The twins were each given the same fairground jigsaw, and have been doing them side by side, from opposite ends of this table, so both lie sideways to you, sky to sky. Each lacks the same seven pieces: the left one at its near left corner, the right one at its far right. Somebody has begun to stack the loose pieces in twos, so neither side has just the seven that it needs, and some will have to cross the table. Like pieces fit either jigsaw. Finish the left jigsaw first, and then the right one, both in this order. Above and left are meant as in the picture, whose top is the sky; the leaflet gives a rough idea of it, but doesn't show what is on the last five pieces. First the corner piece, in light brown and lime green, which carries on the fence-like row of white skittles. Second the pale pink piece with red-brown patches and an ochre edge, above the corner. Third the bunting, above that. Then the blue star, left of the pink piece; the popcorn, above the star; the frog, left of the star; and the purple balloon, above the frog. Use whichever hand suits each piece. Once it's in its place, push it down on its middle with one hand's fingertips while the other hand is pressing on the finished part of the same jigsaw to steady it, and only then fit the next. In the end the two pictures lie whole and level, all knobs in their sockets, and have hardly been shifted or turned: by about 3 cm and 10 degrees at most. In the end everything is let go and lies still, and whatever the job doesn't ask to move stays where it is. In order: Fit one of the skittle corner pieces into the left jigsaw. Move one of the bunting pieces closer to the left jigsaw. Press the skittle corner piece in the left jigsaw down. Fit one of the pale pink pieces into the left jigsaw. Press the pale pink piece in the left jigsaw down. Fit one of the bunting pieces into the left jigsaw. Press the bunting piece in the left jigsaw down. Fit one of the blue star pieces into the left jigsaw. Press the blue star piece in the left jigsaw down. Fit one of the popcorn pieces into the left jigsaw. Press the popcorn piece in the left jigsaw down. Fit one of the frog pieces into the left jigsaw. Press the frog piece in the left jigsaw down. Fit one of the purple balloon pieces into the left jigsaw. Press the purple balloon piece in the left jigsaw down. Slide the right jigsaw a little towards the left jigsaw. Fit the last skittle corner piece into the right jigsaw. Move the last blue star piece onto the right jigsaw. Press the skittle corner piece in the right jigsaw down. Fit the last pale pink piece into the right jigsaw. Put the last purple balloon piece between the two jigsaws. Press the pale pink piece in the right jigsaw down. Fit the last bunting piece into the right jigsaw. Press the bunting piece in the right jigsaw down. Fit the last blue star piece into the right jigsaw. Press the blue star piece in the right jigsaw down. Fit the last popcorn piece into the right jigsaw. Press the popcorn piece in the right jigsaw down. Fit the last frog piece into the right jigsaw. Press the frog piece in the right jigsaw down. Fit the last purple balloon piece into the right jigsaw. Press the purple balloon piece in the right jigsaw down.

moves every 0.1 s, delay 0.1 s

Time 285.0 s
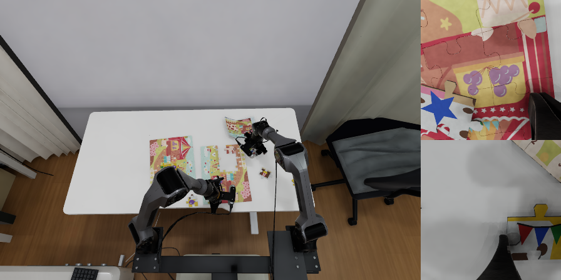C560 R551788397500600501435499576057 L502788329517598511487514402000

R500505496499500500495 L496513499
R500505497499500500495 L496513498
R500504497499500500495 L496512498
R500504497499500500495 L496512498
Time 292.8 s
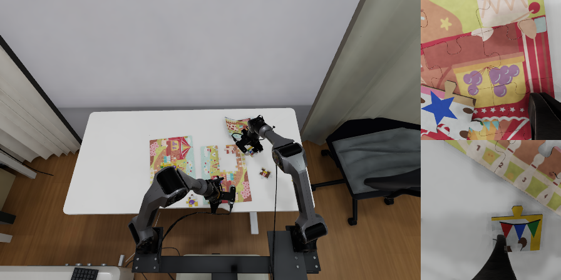C560 R548782397500600501439499579061 L502788329518598511487514402000

R509505496499494500500 L496512498
R503506495499496500500 L496513498
R500508495 L496513498
R499510495 L496513498
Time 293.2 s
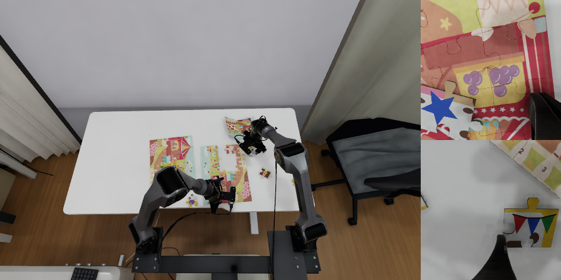C560 R550784396500600501436499577061 L502788329518598511487514402000

R498511494 L496512498
R499510494 L496512498
R499509494 L496513498
R500508494 L496513498
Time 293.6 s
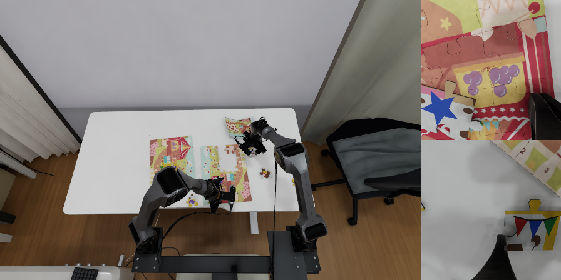C560 R550785397500600502436498577061 L502788329518598511487514402000

R500507494 L496513498
R500507494 L496512498
R500507494 L496512498
R500506495 L496513498
R500505496 L496513498
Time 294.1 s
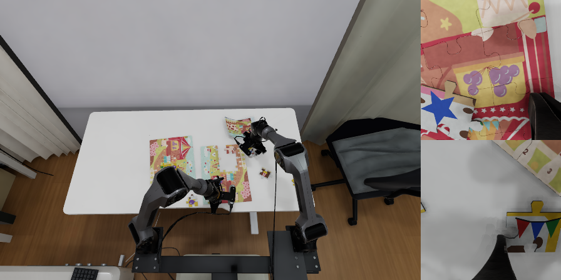C560 R550785396500600502436499577061 L502788329518598511487514402000

R499503498 L496513498
L496512498
L496512498
L496513498
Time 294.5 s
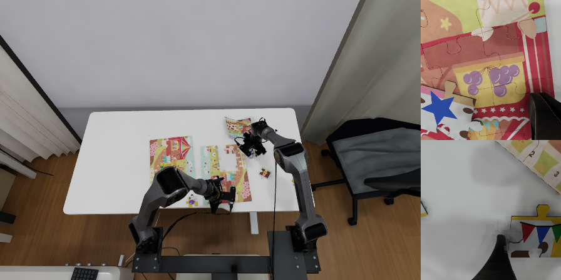C560 R550787395500600501435500576061 L502788329518598511487514402000

L496513498
L496513498
R499502501 L496512498
R499505502500501501500 L496512498
R499507503500502500500 L496513498
R499505504 L496513498
R500503502 L496512498
R501503499500501500500 L496512498
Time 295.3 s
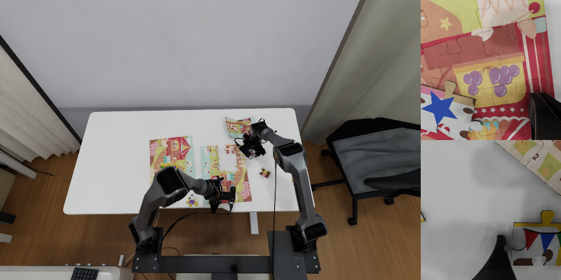C560 R550789395500600499436501577061 L502788329518598511487514402000

R501503498 L496513498
R501503499 L496513498
R501503499500501500495 L496512498
R501503499500501500495 L496512498
R501503499500501500495 L496513498
R501503499500501500495 L496513498
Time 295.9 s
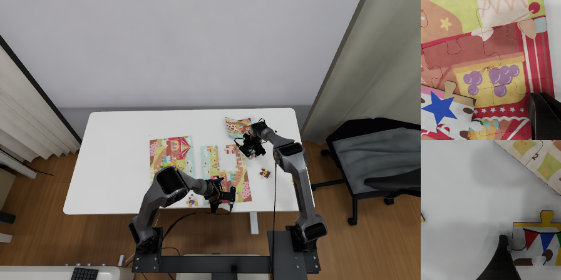C560 R550789395500600499436501577057 L502788329518598511487514402000

R501503499500501500495 L496513498
R501502499500501500495 L496512498
R501502500500501500495 L496512498
R500502500500500500495 L496513498
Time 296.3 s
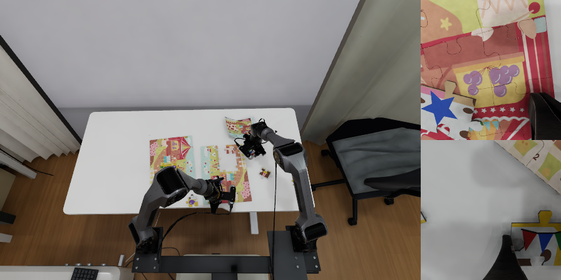C560 R550789395500600499436501577052 L502788329518598511487514402000

R500502500500500500495 L496513498
R500502500500500500495 L496513498
R500502500500500500508 L496512498
L496512498
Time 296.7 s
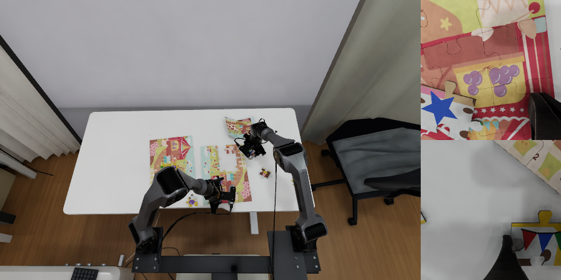C560 R550789395500600499437501577051 L502788329518598511487514402000

R500502500 L496513498
L496513498
L496512498
L496512498
L496513498
L496513498
L496512498
L496512498
L496513498
L496513498
L496512498
R500493501 L496512498
R499484502 L496513498
R487477506502507501500 L496513498
R474470510502515501500 L496513498
R463467513503520502500 L496513498
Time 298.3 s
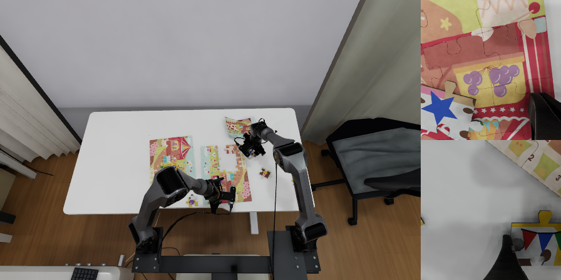C560 R547787396500600501442499581052 L502788329518598511487514402000

R458468513502522502500 L496512498
R471478507500515501500 L496513498
R472482506499515500500 L496513498
R469483507500517501500 L496513498
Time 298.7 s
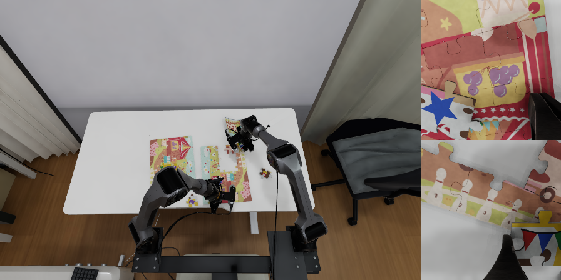C560 R535781400498600504459495591052 L502788329518598511487514402000

R476484506500514500500 L496513498
R471486504500515501500 L496512498
R469487504500515501500 L496513498
R475488504500514501500 L496513498
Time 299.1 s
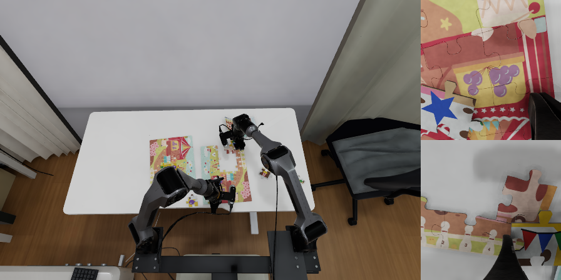C560 R526780402496600505475494597052 L502788329518598511487514402000

R476491501500513501500 L496513498
R479493500501512501500 L496512498
R479493499501511501500 L496512498
R481493499501509501500 L496513498
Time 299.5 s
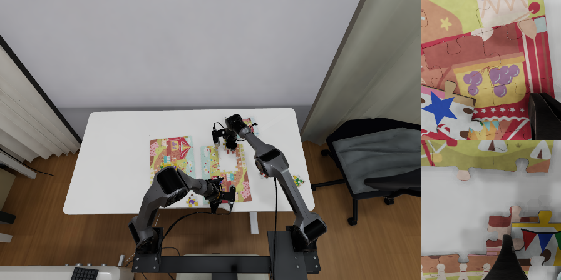C560 R517782403495600506491493599052 L502788329518598511487514402000

R489490500501506500500 L496513498
R494492498 L496512498
R496493497500500499500 L496512498
R496494497 L496513498
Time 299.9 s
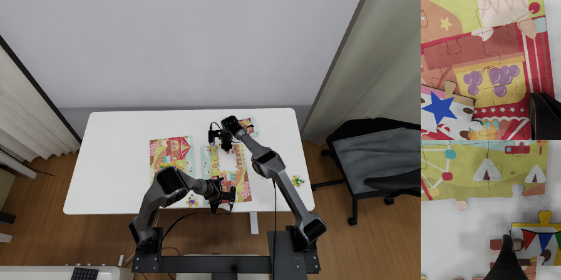C560 R513783402494600507497493600052 L502788329518598511487514402000

R496496496500498498500 L496513498
R495495497500497498500 L496512498
R495494497 L496512498
R497492498 L496513498
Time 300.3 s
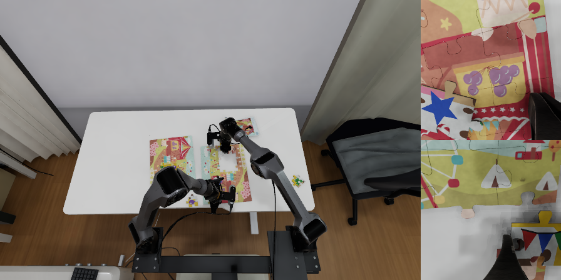C560 R512785401495600506495494600052 L502788329518598511487514402000

R499490499 L496513498
R500489500 L496512498
R501489500 L496513498
R501489500 L496513498
R501489501 L496512498
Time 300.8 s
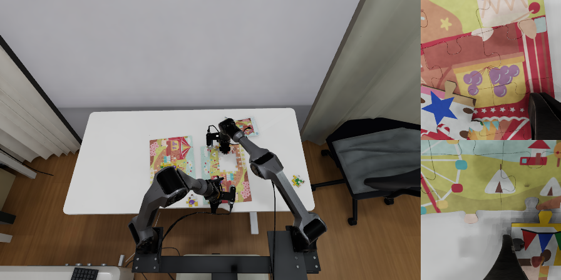C560 R511786400495600505495494600052 L502788329518598511487514402000

R500489501 L496513498
R500490501 L496513498
R500492501 L496512498
R499494501 L496513498
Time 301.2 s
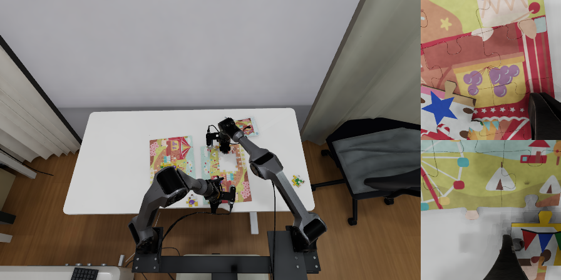C560 R511784400496600506494494600052 L502788329518598511487514402000

R500497501 L496513498
L496512498
L496512498
L496513498
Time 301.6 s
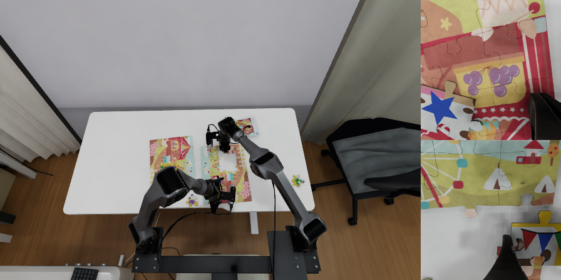C560 R511783400496600506494494600052 L502788329518598511487514402000

L496513498
R499505499 L496512498
R497508497 L496512498
R497510496 L496513498
R496511496 L496513498
R496511497 L496512498
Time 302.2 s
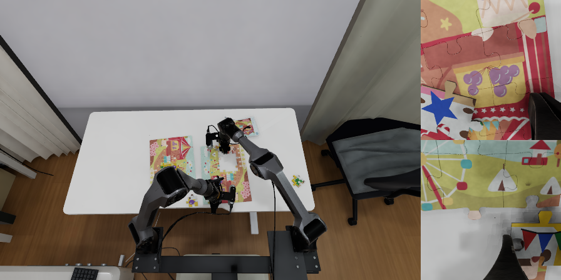C560 R511784399496600505493495600052 L502788329518598511487514402000

R496511497 L496512498
R497512497 L496513498
R498509498 L496513498
R499507499 L496512498
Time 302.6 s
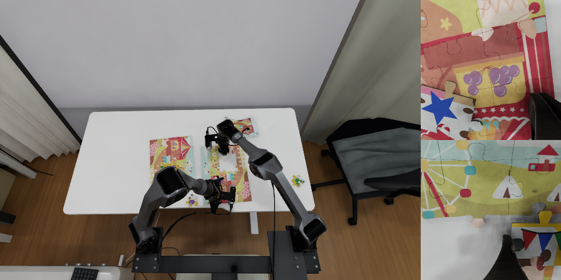C560 R510786398496600506493494600052 L502788329518598511487514402000

R500507499 L496513498
R500507499 L496513498
R500506499 L496512498
R500505499 L496512498
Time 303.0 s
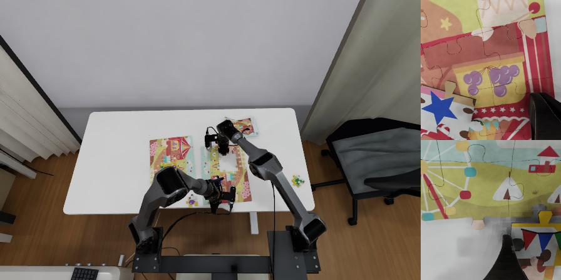C560 R510786398496600506494494600052 L502788329518598511487514402000

R500504499 L496513498
R500503499 L496513498
L496512498
L496513498
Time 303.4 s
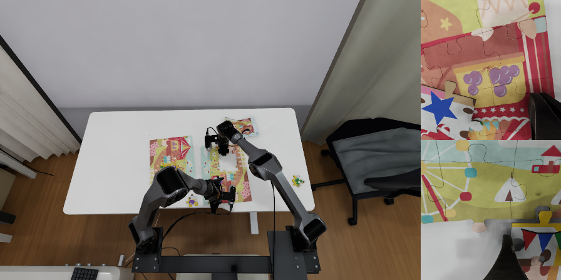C560 R510787398496600506494494600052 L502788329518598511487514402000

L496513498
L496512498
L496512498
L496513498
L496513498
L496513498
L496512498
L496512498
L496513498
R503491503 L496513498
R506482506 L496513498
R506483506 L496512498
R504487505 L496512498
R502494502 L496513498
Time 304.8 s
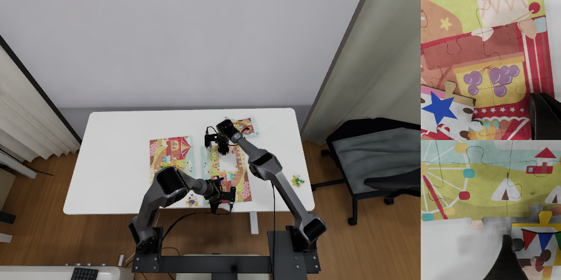C560 R509785399496600506494494600052 L502788329518598511487514402000

R501499501 L496513498
R500503500 L496512498
R500505499 L496512498
R500507499 L496513498
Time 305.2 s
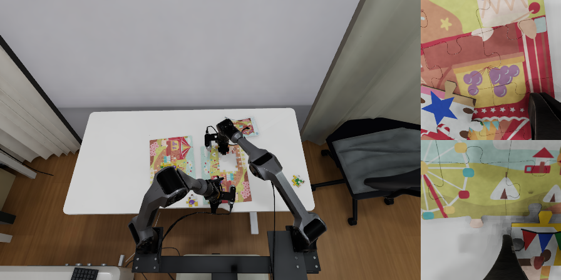C560 R509785399496600506494494600052 L502788329518598511487514402000

R500509498 L496513498
R500507498 L496512498
R499504499 L496513498
L496513498
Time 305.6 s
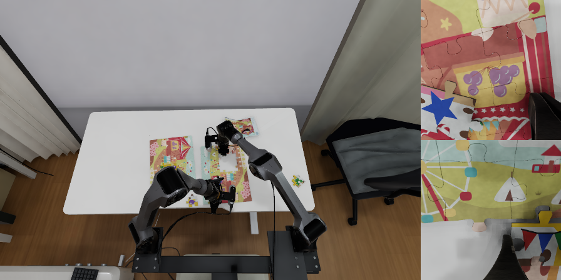C560 R510787398496600506494494600052 L502788329518598511487514402000

L496513498
L496512498
L496512498
L496513498
L496513498
L496513498
L496512498
L496512498
